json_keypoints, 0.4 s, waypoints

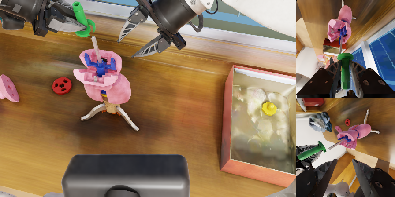R 389 26 391, -20 75 -63, -34 -65 -68, 45. L 435 132 415, 18 -72 -67, 97 24 0, 19. Camera 0 -25 854, 49 2 -87, 2 -100 -1
{"right": {"points": [413.3, -64.0, 466.6, 399.9, 47.7, 413.5, 377.7, 4.9, 369.4]}, "left": {"points": [413.8, 218.0, 495.6, 454.4, 136.6, 414.9, 416.1, 127.1, 414.9]}}

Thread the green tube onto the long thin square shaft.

{"right": {"points": [413.4, -63.8, 466.8, 400.0, 48.1, 413.9, 377.6, 4.8, 369.4]}, "left": {"points": [400.2, 206.3, 502.3, 430.7, 122.0, 421.9, 411.3, 117.5, 421.7]}}
